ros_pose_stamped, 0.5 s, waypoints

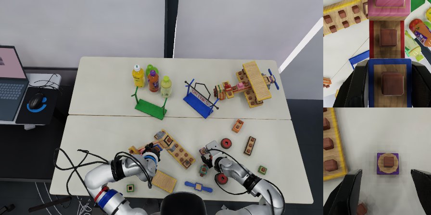R 293 -144 56, 55 34 -76, 51 -86 -2, 53. L 281 96 191, 69 -12 -72, 60 64 48, 31. Camera 41 49 1048, 44 2 -90, 2 -100 -2
right_pose: {position: {x: 0.2931, y: -0.1442, z: 0.0561}, orientation: {x: -0.906, y: -0.243, z: -0.330, w: 0.101}}
right_gripper: {position: 0.0530}
left_pose: {position: {x: 0.2815, y: 0.0958, z: 0.1909}, orientation: {x: 0.411, y: 0.830, z: 0.109, w: 0.360}}
left_gripper: {position: 0.0314}

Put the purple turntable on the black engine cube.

right_pose: {position: {x: 0.2970, y: -0.1466, z: 0.0491}, orientation: {x: -0.908, y: -0.240, z: -0.329, w: 0.092}}
right_gripper: {position: 0.0536}
left_pose: {position: {x: 0.2815, y: 0.0959, z: 0.1908}, orientation: {x: 0.411, y: 0.831, z: 0.109, w: 0.360}}
left_gripper: {position: 0.0167}
